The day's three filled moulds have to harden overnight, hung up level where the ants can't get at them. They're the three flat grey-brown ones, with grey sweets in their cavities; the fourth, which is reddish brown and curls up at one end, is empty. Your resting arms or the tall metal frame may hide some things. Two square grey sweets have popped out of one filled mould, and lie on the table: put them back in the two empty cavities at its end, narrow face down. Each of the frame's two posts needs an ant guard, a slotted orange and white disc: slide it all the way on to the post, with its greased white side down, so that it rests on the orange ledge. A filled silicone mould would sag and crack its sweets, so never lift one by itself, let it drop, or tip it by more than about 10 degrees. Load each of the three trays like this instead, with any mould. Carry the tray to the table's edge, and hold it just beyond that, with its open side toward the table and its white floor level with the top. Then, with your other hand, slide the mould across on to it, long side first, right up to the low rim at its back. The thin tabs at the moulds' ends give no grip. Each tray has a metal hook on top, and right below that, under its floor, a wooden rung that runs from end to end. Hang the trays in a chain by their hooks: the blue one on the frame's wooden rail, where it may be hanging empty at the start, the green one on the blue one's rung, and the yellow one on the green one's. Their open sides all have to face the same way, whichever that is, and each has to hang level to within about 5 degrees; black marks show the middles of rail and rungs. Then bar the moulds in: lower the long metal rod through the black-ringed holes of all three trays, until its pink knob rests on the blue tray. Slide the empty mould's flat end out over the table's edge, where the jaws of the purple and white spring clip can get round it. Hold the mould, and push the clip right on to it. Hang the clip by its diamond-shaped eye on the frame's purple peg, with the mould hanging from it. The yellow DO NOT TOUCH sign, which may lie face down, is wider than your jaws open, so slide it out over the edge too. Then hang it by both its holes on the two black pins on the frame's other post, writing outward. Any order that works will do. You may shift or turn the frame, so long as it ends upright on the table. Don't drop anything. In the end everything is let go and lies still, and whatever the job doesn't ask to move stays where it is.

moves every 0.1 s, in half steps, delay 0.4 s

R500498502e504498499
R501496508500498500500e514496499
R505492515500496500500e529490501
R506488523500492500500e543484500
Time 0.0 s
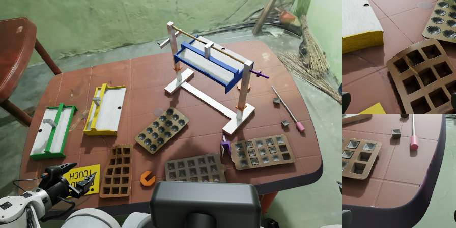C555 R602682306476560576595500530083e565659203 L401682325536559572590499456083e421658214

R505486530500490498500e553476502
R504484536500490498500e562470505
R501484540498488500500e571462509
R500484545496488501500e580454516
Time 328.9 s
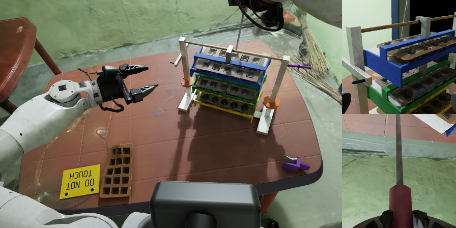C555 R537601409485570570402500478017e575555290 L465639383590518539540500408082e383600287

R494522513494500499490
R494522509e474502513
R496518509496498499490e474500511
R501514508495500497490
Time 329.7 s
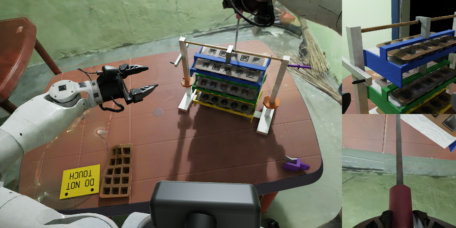C555 R535609415486577562403500478017e566559298 L465639383590518539540500408082e383600287

R496512503e482498503
R498510502e482494501
R502504502
R500504500
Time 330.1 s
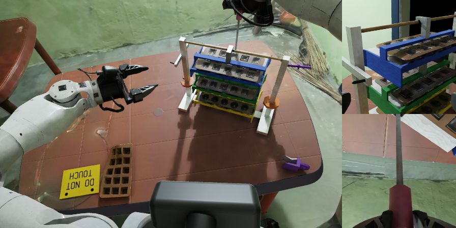C555 R536611416486579560402500478017e564561300 L465639383590518539540500408082e383600287

R498506500
R498506500
R498508500
R498510498
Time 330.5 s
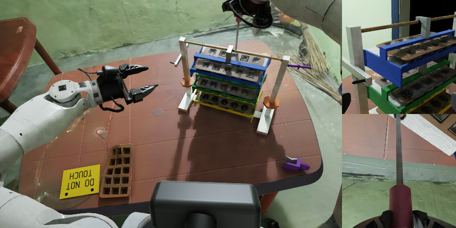C555 R535613416487579560402500478017e562560301 L465639383590518539540500408082e383600287

R498510498e487494498
R500510500e487494498
R502506500
R500508498
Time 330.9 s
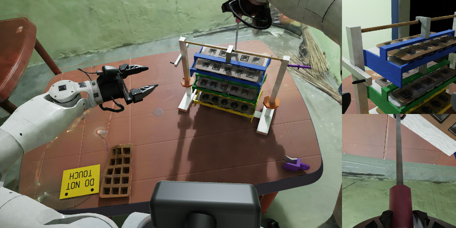C555 R535614417487579560402501478017e562560301 L465639383590518539540500408082e383600287

R498508498
R498508500
R500506500
R500506500
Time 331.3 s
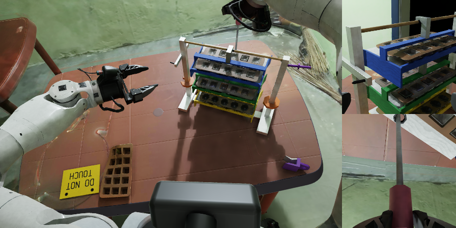C555 R535616416487579560402501478017e561560300 L465639383590518539540500408082e383600287

hold
hold
hold
hold
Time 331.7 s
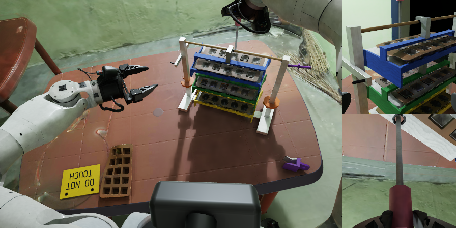C555 R535617416487579560402501478017e561560300 L465639383590518539540500408082e383600287

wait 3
R500512500500488502490
R500524500500476502490
R500524500498480500490
R500522500498482500490
R500524500500476500490
